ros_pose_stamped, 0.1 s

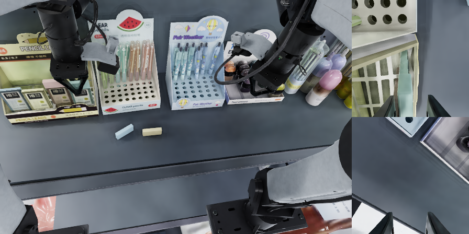R 248 -277 143, 16 2 -99, 62 -78 8, 29. L 326 134 111, -4 4 -100, -100 -5 4, 29. Camera -91 15 554, 55 -17 -82, -18 -98 9
right_pose: {position: {x: 0.2485, y: -0.2772, z: 0.1430}, orientation: {x: 0.941, y: 0.329, z: 0.077, w: 0.017}}
right_gripper: {position: 0.0295}
left_pose: {position: {x: 0.3263, y: 0.1341, z: 0.1109}, orientation: {x: -0.724, y: 0.690, z: 0.026, w: 0.000}}
left_gripper: {position: 0.0288}

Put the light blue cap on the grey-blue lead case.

right_gripper: {position: 0.0302}
left_pose: {position: {x: 0.3295, y: 0.1328, z: 0.1213}, orientation: {x: -0.724, y: 0.690, z: 0.016, w: 0.008}}
left_gripper: {position: 0.0296}
